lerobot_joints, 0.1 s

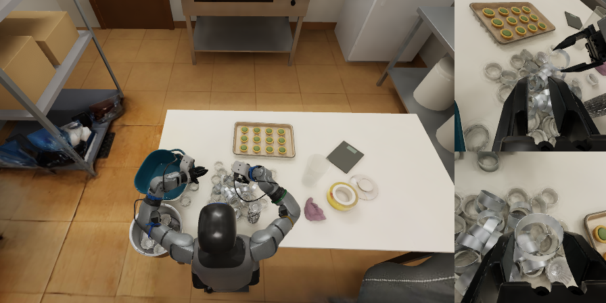R joints -62 -52 26 -13 26 60 51, 347 -71 132, 43 57 -70, 90 -34 27, 48. L joints -63 66 -17 -3 -103 66 1, 336 75 198, 52 -75 -40, -67 -65 34, 20. Camera -193 -20 1123, 56 -1 -83, -3 -100 -1
{"right_j1.pos": -62.0, "right_j2.pos": -51.6, "right_j3.pos": 26.2, "right_j4.pos": -13.1, "right_j5.pos": 25.8, "right_j6.pos": 59.9, "right_j7.pos": 50.5, "right_grip.pos": 58, "left_j1.pos": -62.9, "left_j2.pos": 66.2, "left_j3.pos": -17.2, "left_j4.pos": -2.9, "left_j5.pos": -103.0, "left_j6.pos": 65.9, "left_j7.pos": 0.5, "left_grip.pos": 24}

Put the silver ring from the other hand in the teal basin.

{"right_j1.pos": -63.5, "right_j2.pos": -50.8, "right_j3.pos": 26.9, "right_j4.pos": -15.7, "right_j5.pos": 25.2, "right_j6.pos": 63.5, "right_j7.pos": 48.2, "right_grip.pos": 45, "left_j1.pos": -69.7, "left_j2.pos": 57.6, "left_j3.pos": -21.1, "left_j4.pos": 0.4, "left_j5.pos": -100.7, "left_j6.pos": 71.7, "left_j7.pos": 6.7, "left_grip.pos": 25}
